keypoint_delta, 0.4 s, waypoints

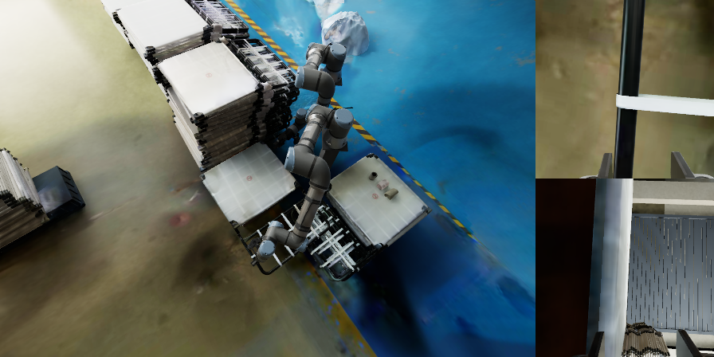R 82 1535 1042, -70 4 -71, 0 -100 -6, 56. L -24 1549 234, -14 99 -2, 76 12 64, 47. Camera 1934, 1 89 45, 100 -2 0

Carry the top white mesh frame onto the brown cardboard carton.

R507538507511499491501509497 L496512493499500495501501506
